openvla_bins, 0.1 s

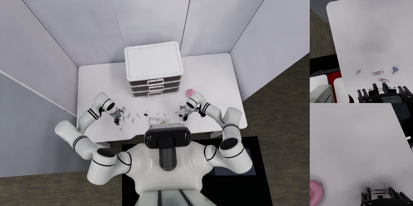R 213 87 1333, 1 31 95, -26 92 -29, 48. L -228 95 1219, 1 30 95, 7 -95 30, 19. Camera 1324, -1 -31 -95

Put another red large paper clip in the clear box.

118 127 115 129 132 141 176 128 128 128 128 128 128 82
